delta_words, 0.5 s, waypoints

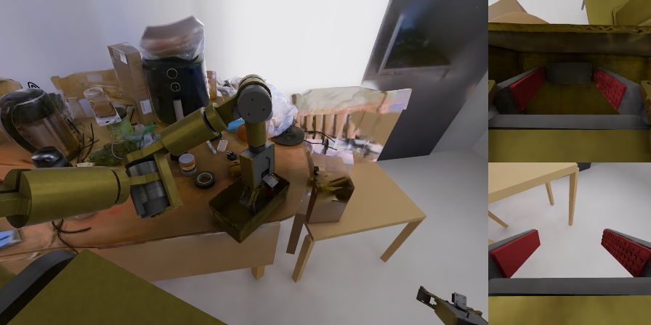R 621 812 272, 33 69 65, 91 -4 -42, 83. L 52 555 435, 10 99 -10, -67 -1 -74, 73. Base. Head 24 42. Camera 578, 0 66 75, 100 0 0

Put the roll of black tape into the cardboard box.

R right 0 tipaway 0 L left 2 up 9 away 1 tipaway 0 open 3 B500500500
